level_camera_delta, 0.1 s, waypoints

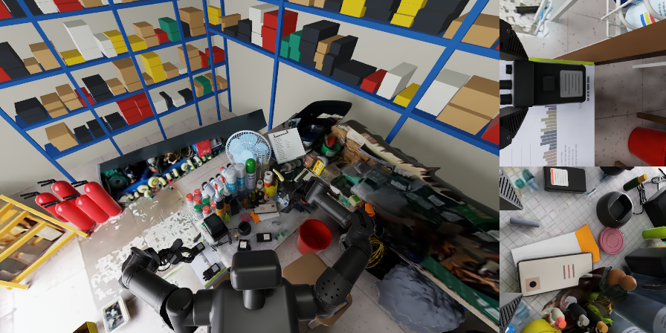R 199 1118 665, -44 90 1, 2 0 100, 95. L -384 1404 463, 42 84 36, 65 0 -76, 56. Camera 1255, 0 75 66, 100 0 0

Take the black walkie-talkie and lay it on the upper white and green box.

R505501505500500500501 L500501500500501500459
